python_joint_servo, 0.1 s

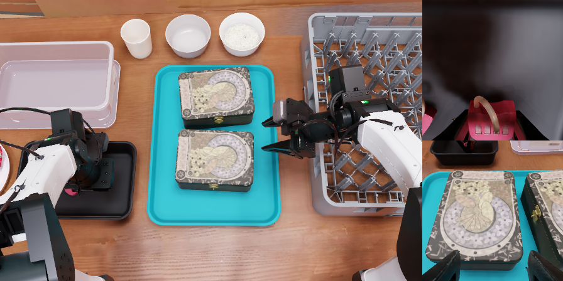R joints 6 98 62 -37 -57 -71, 324 -79 146, 7 85 -53, 100 -8 1, 50. L joints 11 97 50 -40 2 13, 271 299 29, 6 -2 -100, -3 -100 2, 31. Camera 27 34 911, 36 1 -93, -3 -100 -2
right.servo_j([0.108, 1.711, 1.082, -0.650, -0.998, -1.243])
right.gripper.move(0.050)
left.servo_j([0.190, 1.685, 0.867, -0.697, 0.027, 0.219])
left.gripper.move(0.031)

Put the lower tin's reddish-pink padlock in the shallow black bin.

left.servo_j([0.195, 1.689, 0.844, -0.697, 0.022, 0.232])
left.gripper.move(0.018)
